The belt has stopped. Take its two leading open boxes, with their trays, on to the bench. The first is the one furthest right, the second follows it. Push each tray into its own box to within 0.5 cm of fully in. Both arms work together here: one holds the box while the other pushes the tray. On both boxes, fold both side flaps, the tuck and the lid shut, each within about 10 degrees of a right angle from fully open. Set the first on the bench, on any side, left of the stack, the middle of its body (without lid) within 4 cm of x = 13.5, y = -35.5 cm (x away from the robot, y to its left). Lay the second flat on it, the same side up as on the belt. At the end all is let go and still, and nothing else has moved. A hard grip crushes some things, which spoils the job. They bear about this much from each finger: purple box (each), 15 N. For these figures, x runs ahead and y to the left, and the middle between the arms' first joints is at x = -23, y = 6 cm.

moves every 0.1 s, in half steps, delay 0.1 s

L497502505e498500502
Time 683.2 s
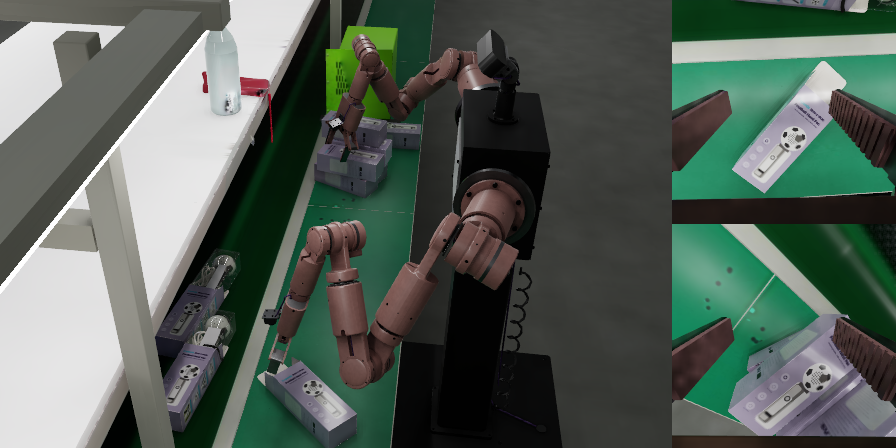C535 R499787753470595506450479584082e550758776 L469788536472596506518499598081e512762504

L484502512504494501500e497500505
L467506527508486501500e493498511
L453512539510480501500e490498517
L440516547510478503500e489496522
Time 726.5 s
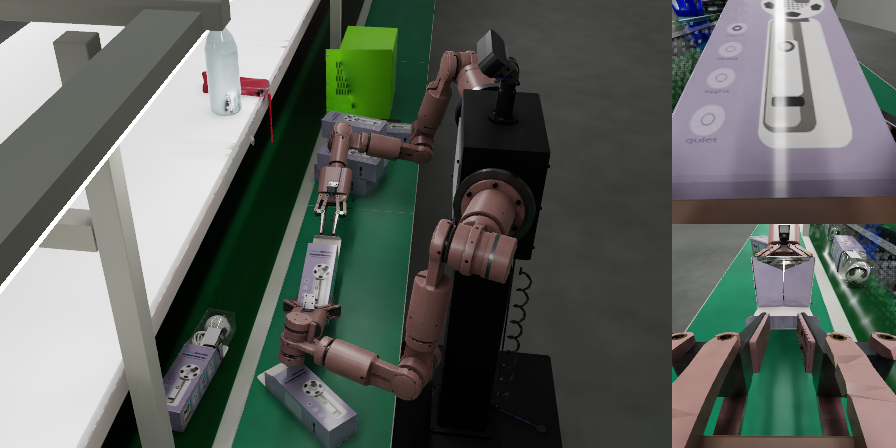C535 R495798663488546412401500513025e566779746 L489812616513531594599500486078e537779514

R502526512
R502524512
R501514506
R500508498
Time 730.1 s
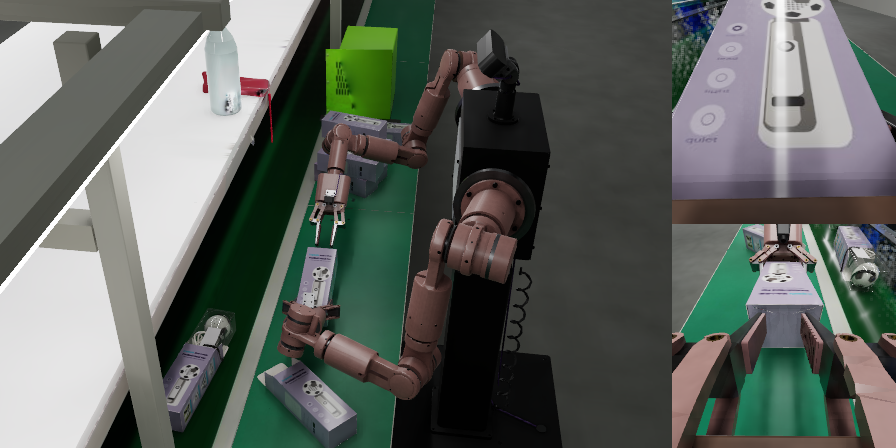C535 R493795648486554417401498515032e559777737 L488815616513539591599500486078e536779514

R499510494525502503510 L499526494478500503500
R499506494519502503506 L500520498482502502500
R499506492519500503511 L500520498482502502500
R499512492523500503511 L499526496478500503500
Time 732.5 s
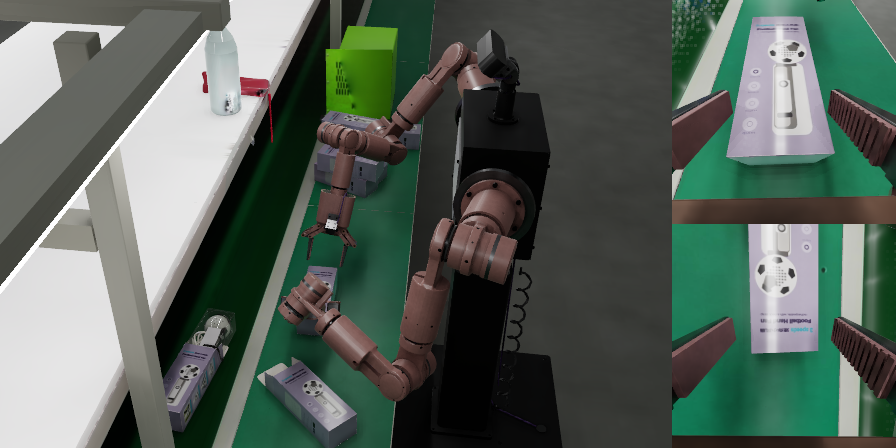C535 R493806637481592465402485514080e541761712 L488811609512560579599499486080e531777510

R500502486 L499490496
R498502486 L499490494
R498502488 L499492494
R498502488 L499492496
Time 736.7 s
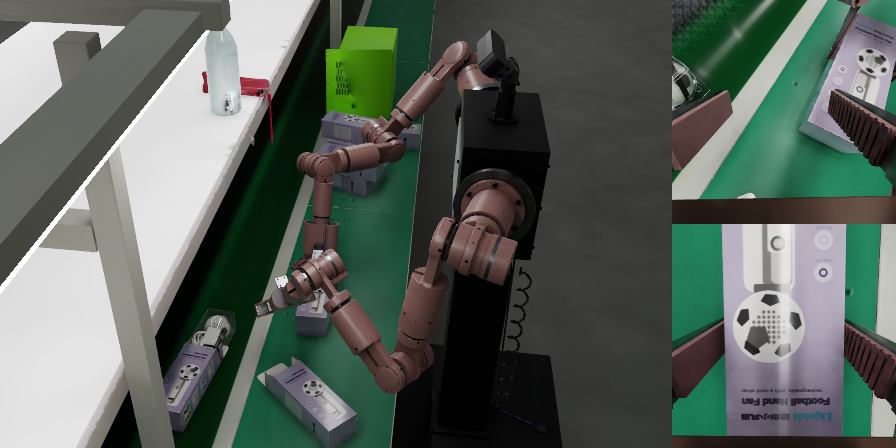C535 R489820623495593463401500512080e538751700 L467806598480575564593493537080e530777516

R500500498500500500492 L477502493494484499500
R500500500500500500494 L477502493494484497500
R500500500500500500495 L475500493494482497500
R500502502500500500495 L475500495494482497500
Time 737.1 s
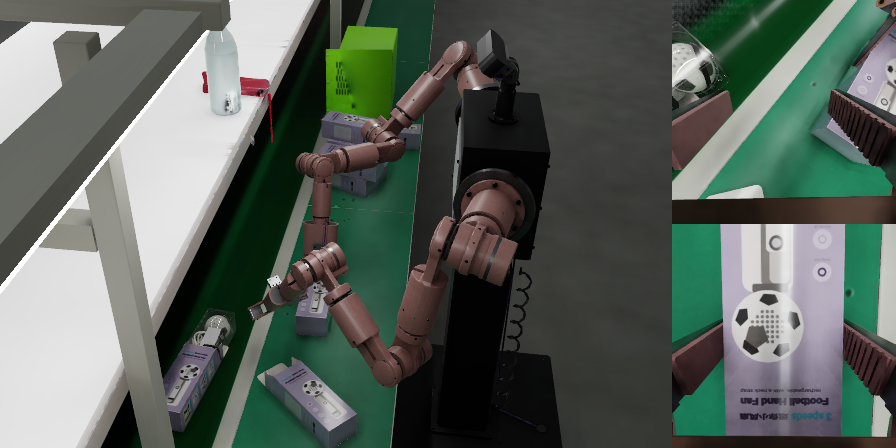C535 R489820623495593463401500512078e538751700 L461806596474578556587493550080e528777520

R500500500500500500506 L477500495494482497500
L477500493494482497500
R500486500 L479500495494484497500
R500476500 L481500497496488499500
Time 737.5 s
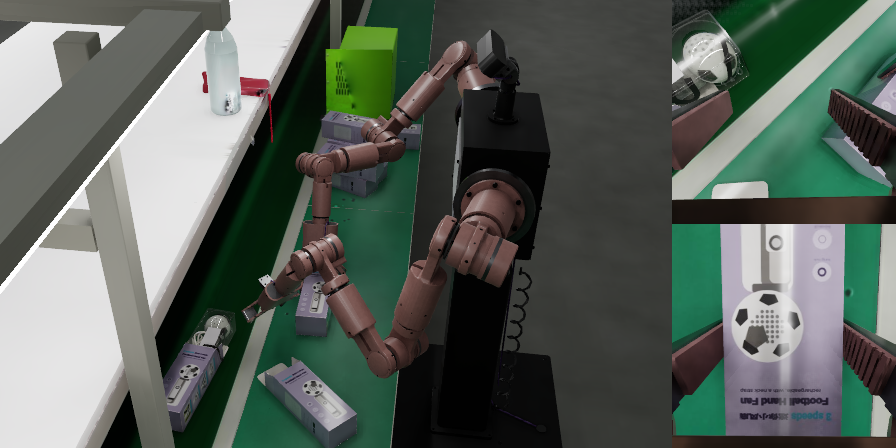C535 R489819623495593463401500512077e538750699 L456807595468582548578494562080e526776525

R500474498 L483500496496488499500
R498476498 L485500494495488497500
R498478500 L488500498496490499500
R500480500 L488500498496492499500
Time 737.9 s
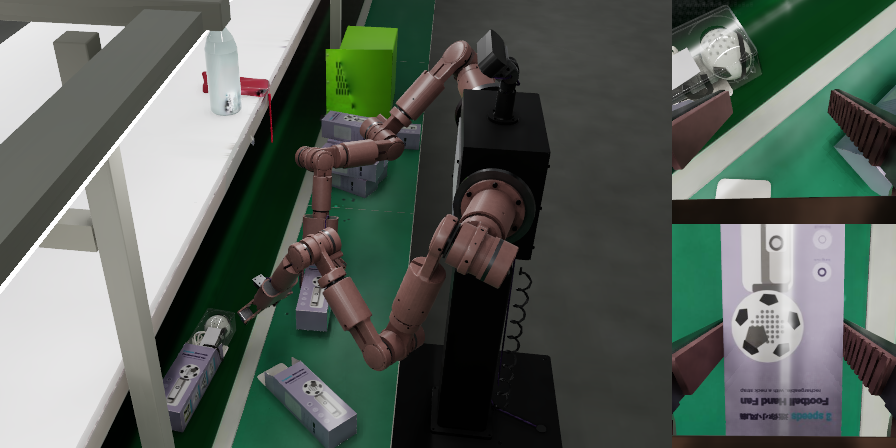C535 R489814623495593463401500511077e537749699 L453807593466584542572495569080e524775529

R500490500 L487500496496492499500
L485500496496488499500
L488502498498490498500
L488500498498492498500
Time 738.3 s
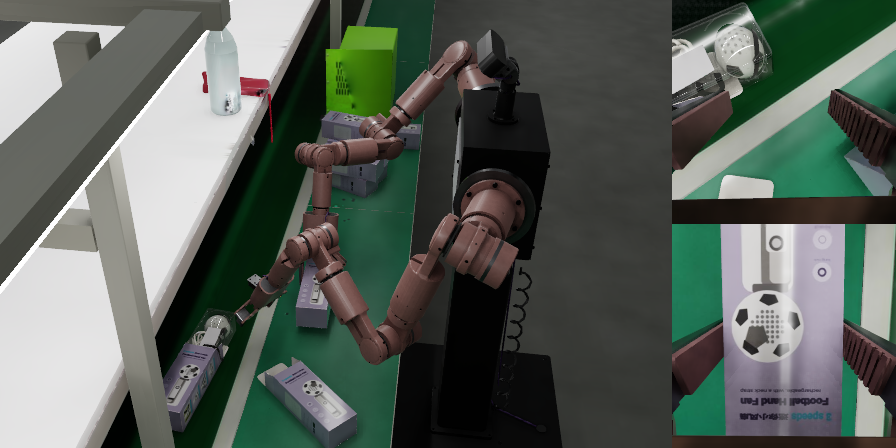C535 R489812623495593463401499511077e537749699 L450807592464586536566496575080e522774532

L489500495496492499500
L490500497496492499500
L492500499498494498500
L492498499498494500500
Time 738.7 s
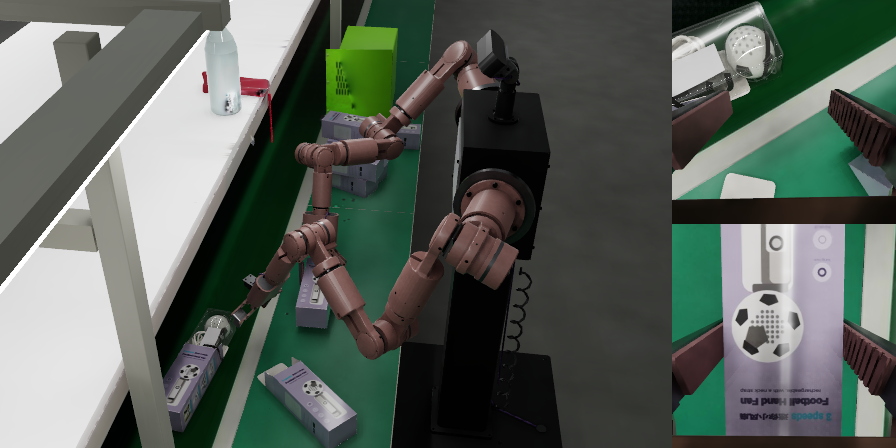C535 R489812623495593463401499511077e537749699 L448807592463587532562498579080e521772534

L494500499
L496500499500498498500
L496500499500496498500
L494500499498496500500
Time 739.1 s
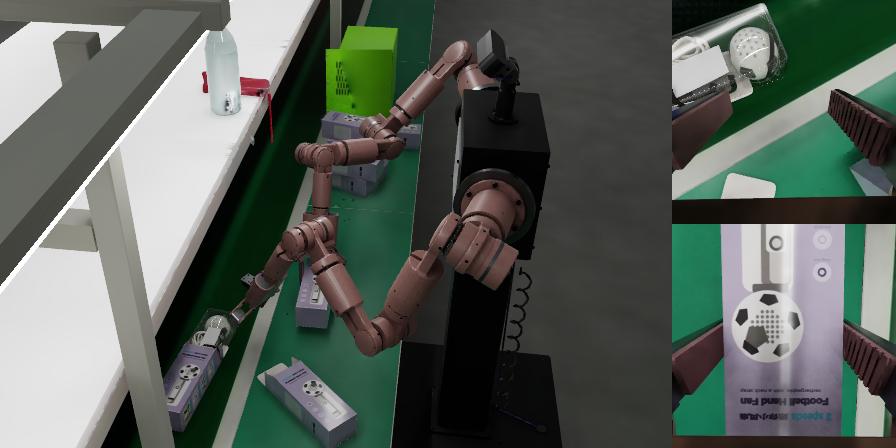C535 R489812623495593463401499511077e537749699 L446807591462588530559498580080e520772536

L496500499498496500500
L496500499
L496500499498498498500
L496500499498496498500
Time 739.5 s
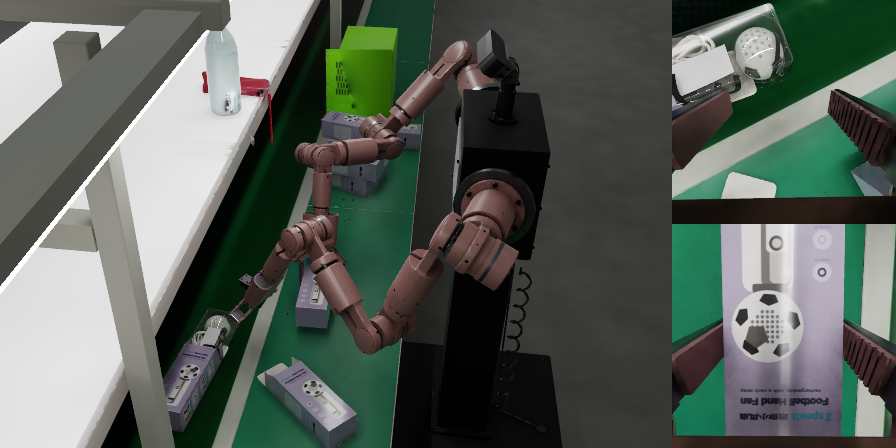C535 R489812623495593463401499511077e537749699 L445807591462588528557499582080e520771537

L494500501
L496502499500496500500
L495500497
L496500501498498498500
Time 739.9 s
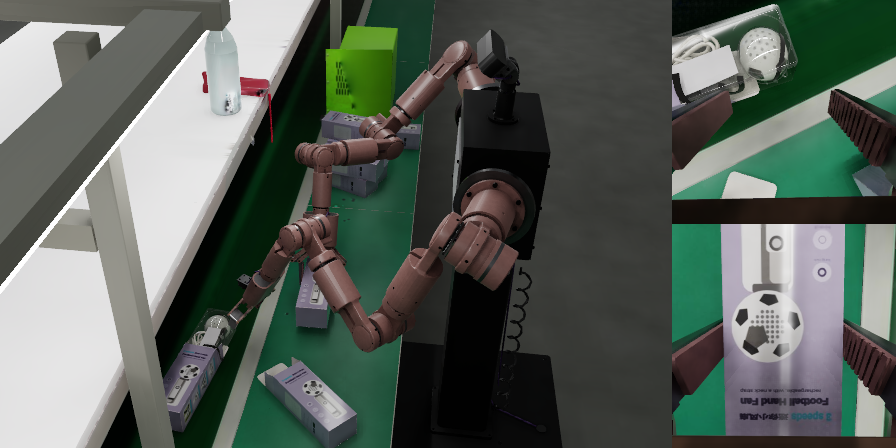C535 R489812623495593463401499511077e537749699 L444807590461589526555499584080e519770538

L496500499498496498500
L496500499
L496500499498498500500
hold
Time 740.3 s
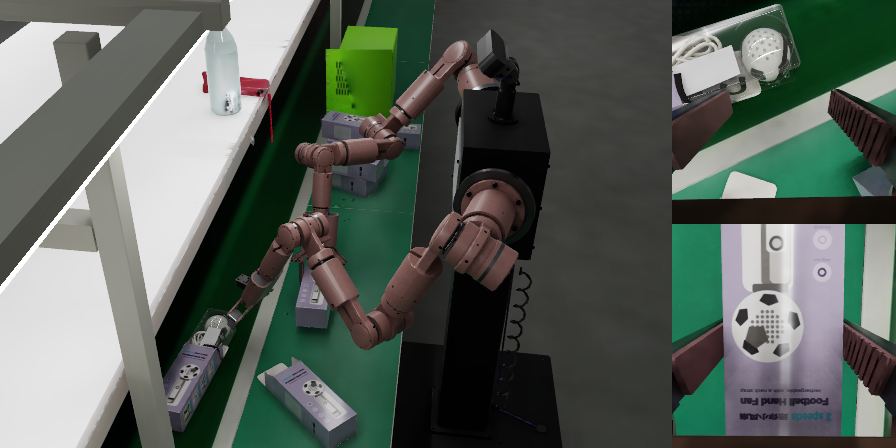C535 R489812623495593463401499511077e537749699 L443808590461589524553500585080e518770538

hold
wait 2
R498500500e500500500
R496496503498504498500e502504502
R495490507494512497500e507514505
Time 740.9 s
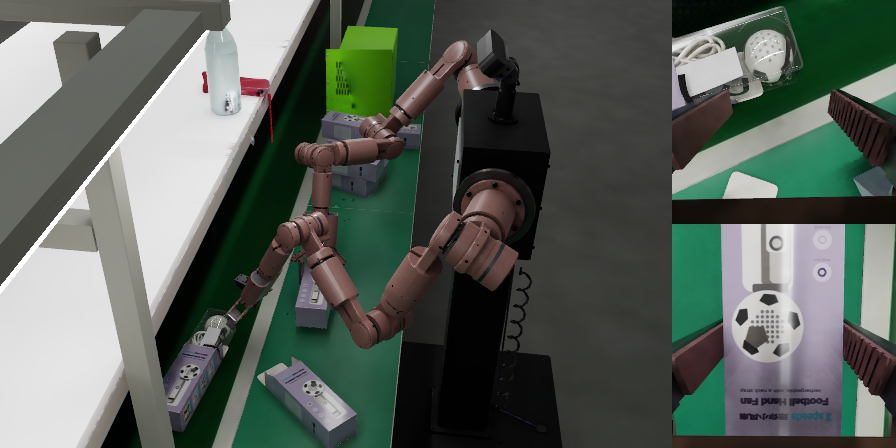C535 R489812623495593463401500512077e537749699 L443807590461589524552500585080e518769539

R490488514494518497500e511522509
R487486522493522495500e513524508
R482484531491526495500e518530512
R478486545489532495500e522536515
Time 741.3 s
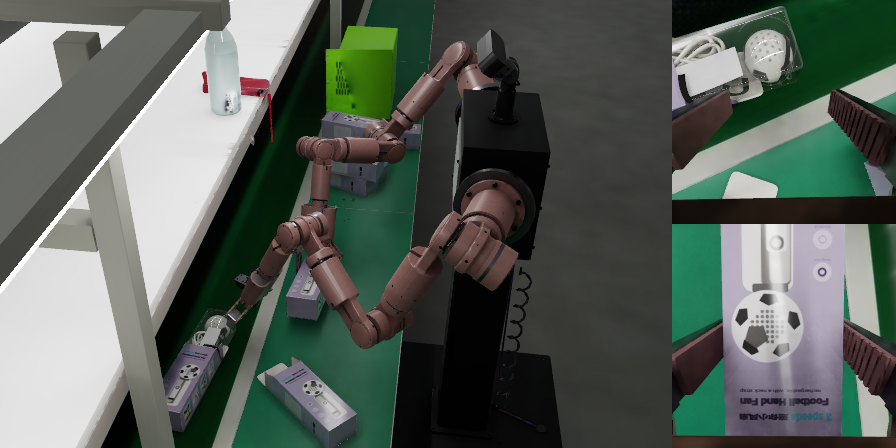C535 R486808626492591458404504527077e540753701 L443807590461589524552500585080e518769539

R476490562491538493500e527540517
R474494576493544493500e528540516
R475498594493548493500e533542520
R481504612495552493500e537542521
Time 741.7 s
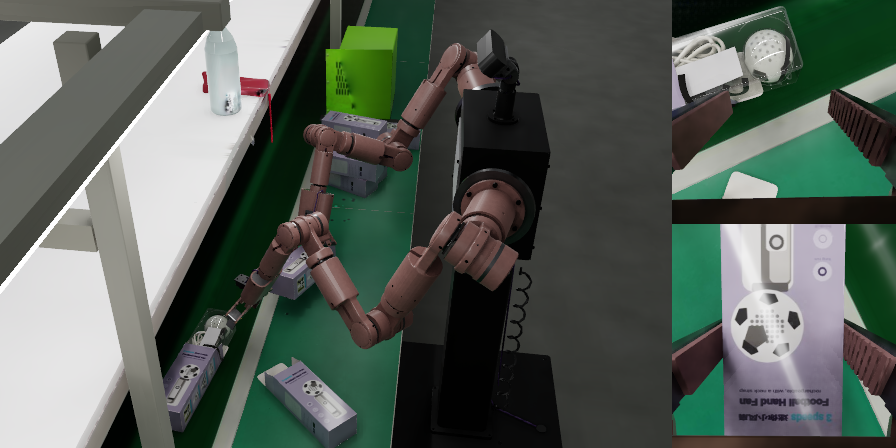C535 R481806641483588456417511555077e545762705 L443807590461589524552500585080e518769539

R487510627497556492500e541542521
R497514640501556492500e543540522
R511518650503558492500e546538524
R523518654505560493500e550538523
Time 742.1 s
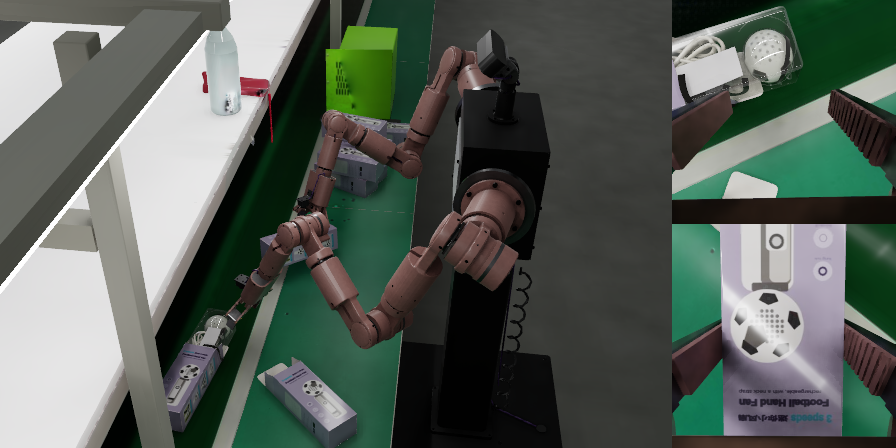C535 R479808670471589465449516584078e554771709 L443807590461589524552500585080e518769539

R536518655507560495500e552534523
R547516649509558495500e552530523
R558514643509556495500e549526521
R563508631510552497500e547524520
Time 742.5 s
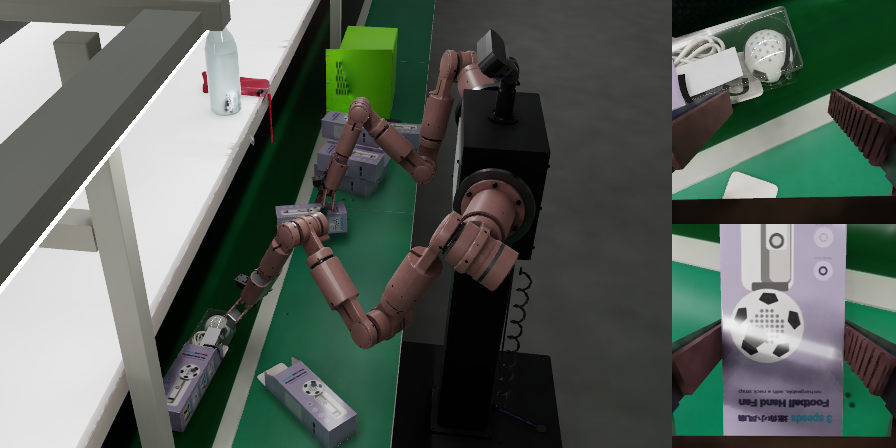C535 R487811704464592486492513599078e564778714 L443807590461589524552500585080e518769539

R567504616512548496500e543520518
R565500602512542498500e541516517
R558498583510534501500e536512513
R549498564510526499500e528508510
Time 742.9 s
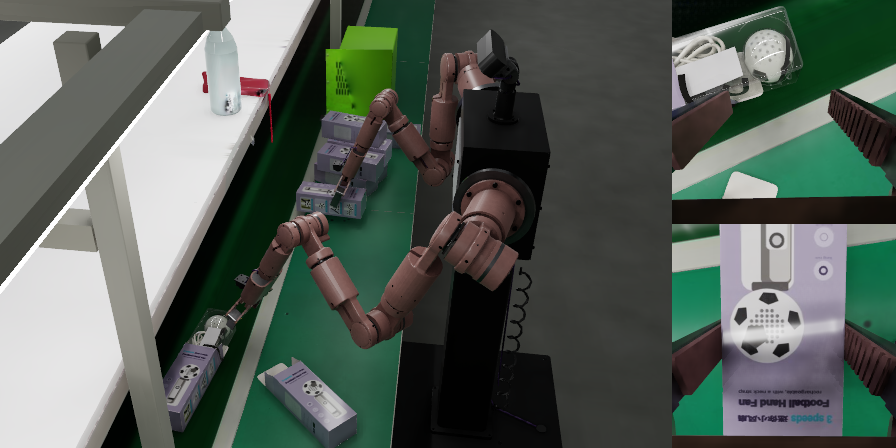C535 R502812728464593506527505596078e573782718 L443807590461589524552500585080e518769539

R537496545508520499500e517506508
R520498526504512499500e511504505
R507500509e504502501
hold
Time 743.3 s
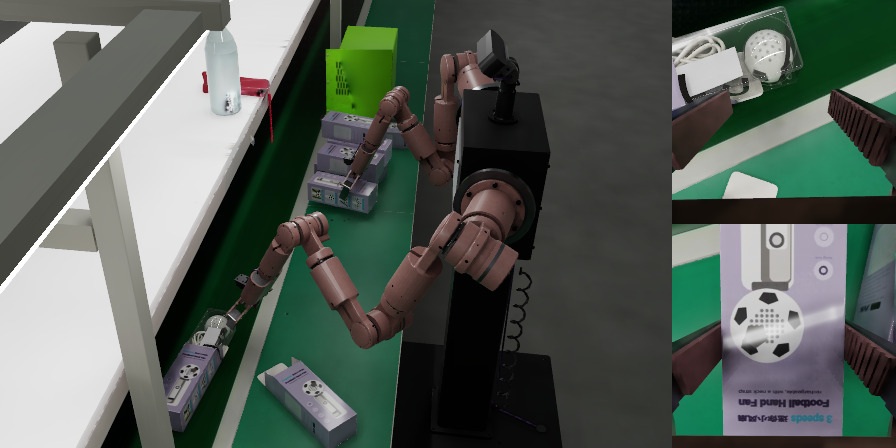C535 R508811736466593514539500592078e577783720 L443807590461589524552500585080e518769539

hold
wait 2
R500512500
R500524500
R504530499
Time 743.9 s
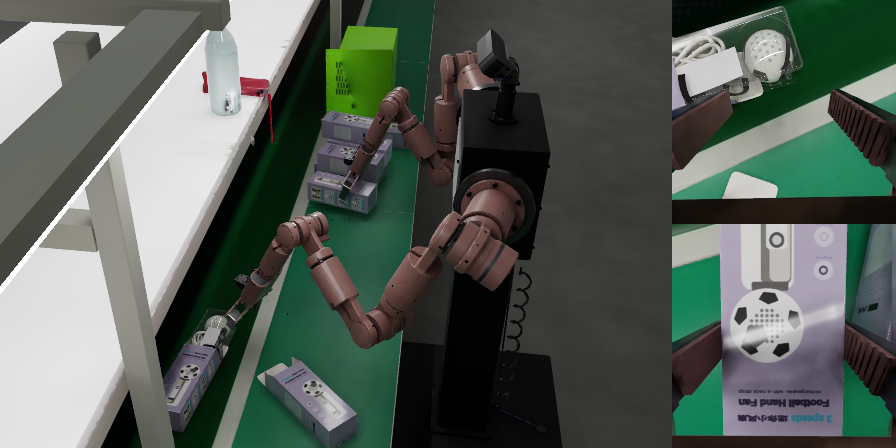C535 R508812737465593515540500592078e579783720 L443807590461589524552500585080e518769539

R502528500500498500500
R502528500
R504522499e518504516
R504512499e508504517
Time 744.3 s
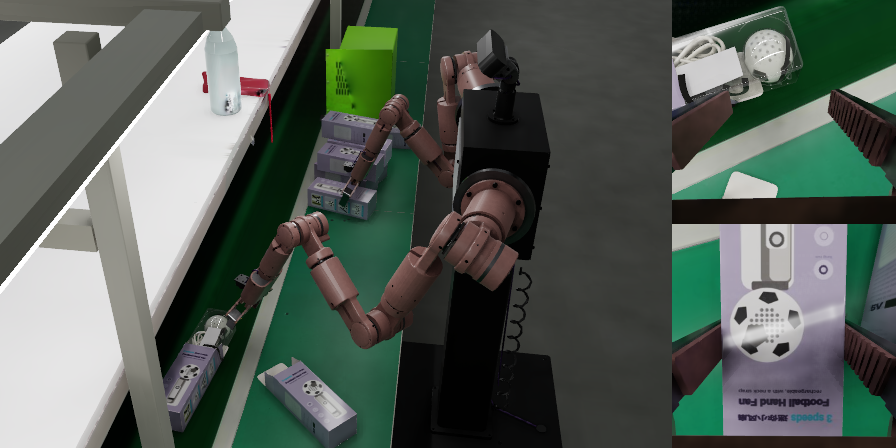C535 R508818737465593515539500592078e584784720 L443807590461589524552500585080e518769539

R500506502
R500508500
R500508500
R500504500498500500514
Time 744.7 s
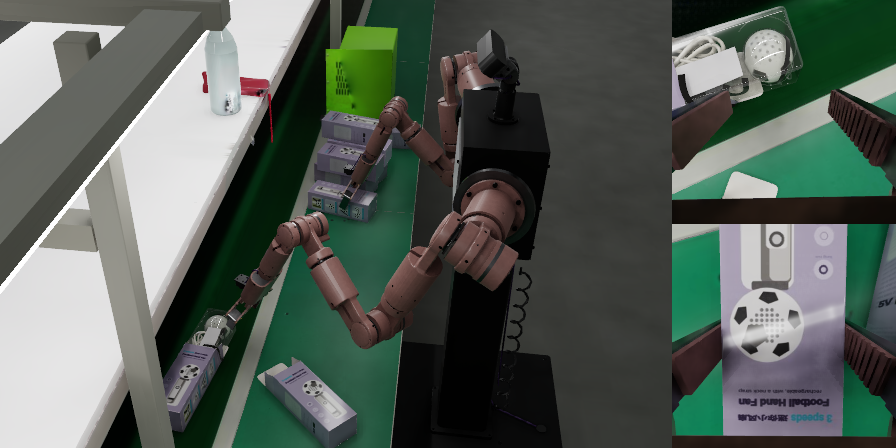C535 R508820737465593515539500592078e586784722 L443807590461589524552500585080e518769539

hold
hold
hold
R502488500
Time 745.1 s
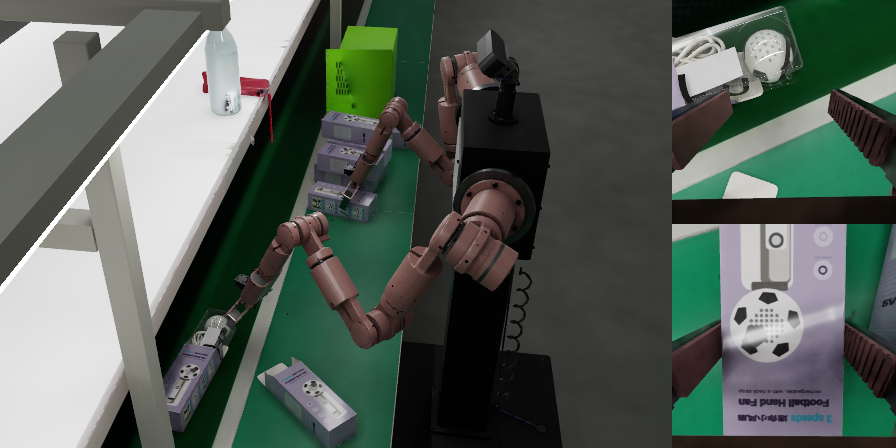C535 R508820736465593514539501592080e586784722 L443807590461589524552500585080e518769539

R504476499
R502472500e476500517
R500472500e472500520
R500472500
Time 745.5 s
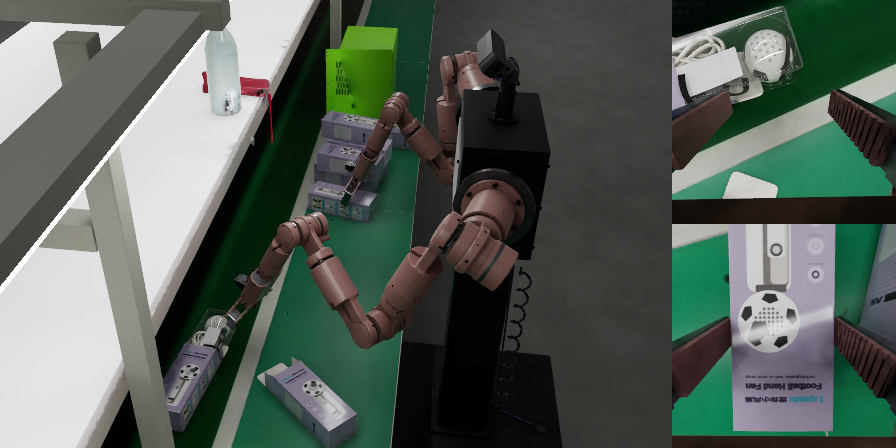C535 R509815736465593514539501592080e582784724 L443807590461589524552500585080e518769539

R500472500
R500478500
R498478498
R495474497
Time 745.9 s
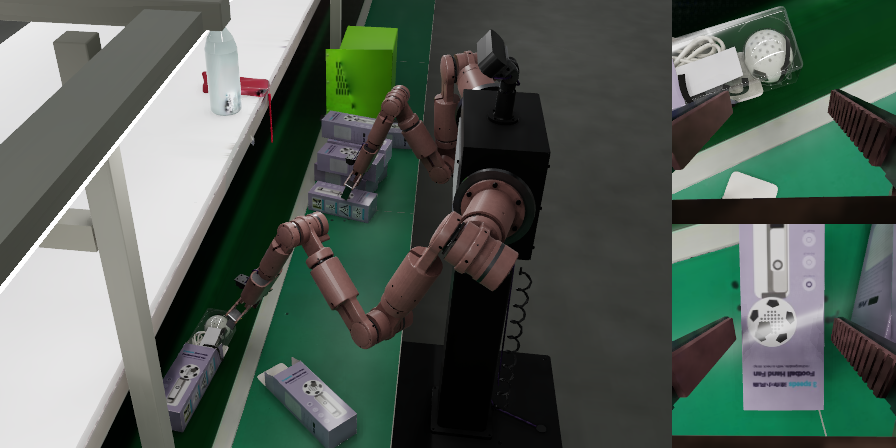C535 R510811736466593514540501592080e577784728 L443807590461589524552500585080e518769539

R494472497e456488559
R495472497
R495472497
R494472497
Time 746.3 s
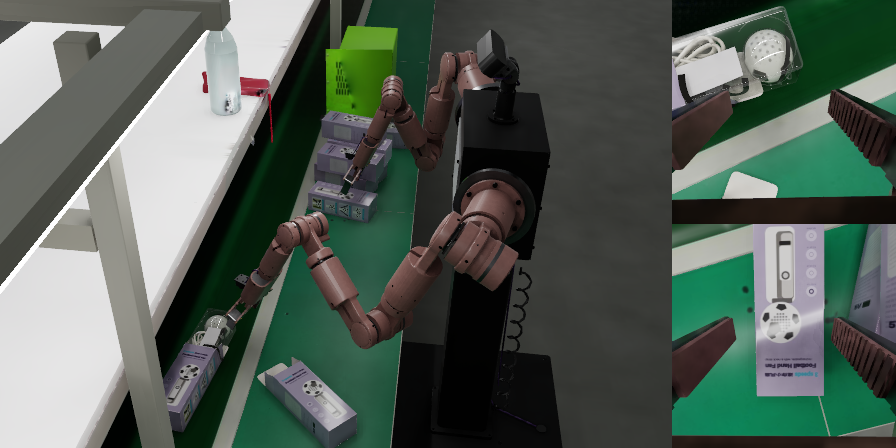C535 R509805735465593514540501592080e568781740 L443807590461589524552500585080e518769539

R495476497
R498488498
R498496500
hold
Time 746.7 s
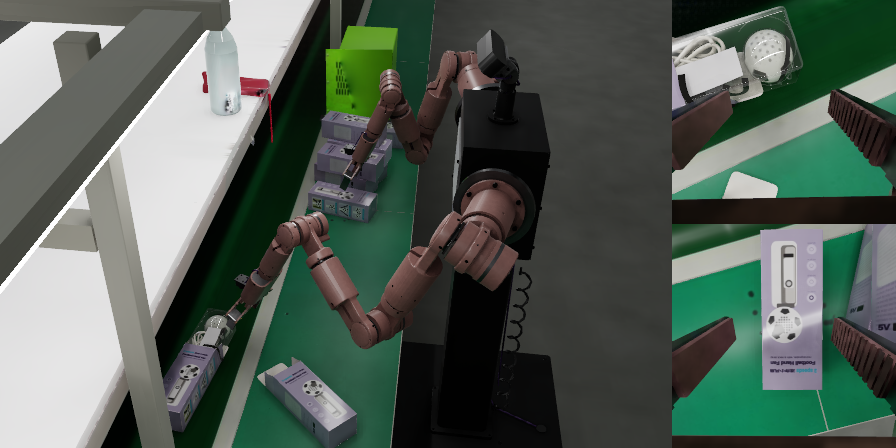C535 R509801734465593514539501592080e562778745 L443807590461589524552500585080e518770539

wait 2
R496502488498486502495 L500512500500500500495
R493502477497470506495 L500524498500500500495
R493502477497466506492e509482581 L502528498500498500495
R493504479499468506492 L502528498500498500492
